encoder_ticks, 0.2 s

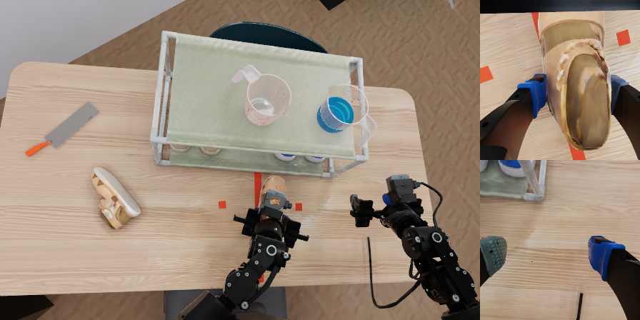R joints -12 53 -7 106 48 -16 -36, 269 -236 143, 55 2 -84, 3 -100 0, 77. L joints -6 -12 46 95 -19 27 49, 237 -7 85, 46 -23 -86, -29 -95 10, 49. Camera 155 199 864, 27 -17 -95, -2 -99 17
1916,2656,1974,3250,2591,1865,1634,77,1985,1907,2569,3130,1831,2358,2610,49

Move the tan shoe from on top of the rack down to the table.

1916,2656,1974,3250,2591,1865,1634,77,1972,1975,2585,2990,1828,2340,2530,6
